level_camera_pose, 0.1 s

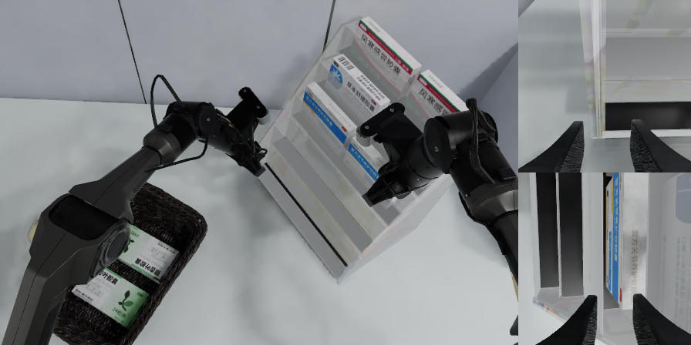R 243 649 370, -1 96 29, 81 -16 56, 25. L 23 807 522, 48 83 28, 54 -3 -84, 32. Camera 897, 3 86 50, 100 -4 0
R561662343499596529581484556025 L506702381548583528554497416032

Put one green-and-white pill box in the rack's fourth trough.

R555661339495594534581484556026 L501696378548582532559497419032
